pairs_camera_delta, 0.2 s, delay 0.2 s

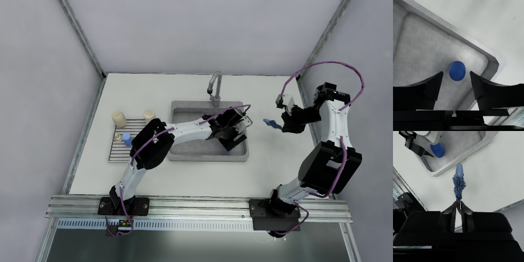R 359 -11 875, -51 17 84, 49 -75 45, 11. L 149 43 993, 50 16 85, 49 76 -43, 73. Camera 931, 1 -50 -86

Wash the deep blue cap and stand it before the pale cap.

R: grip=-11 | L: position x=+5 y=+9 z=+17 rotation rx=-0.1 ry=-0.1 rz=+0.0 grip=+1
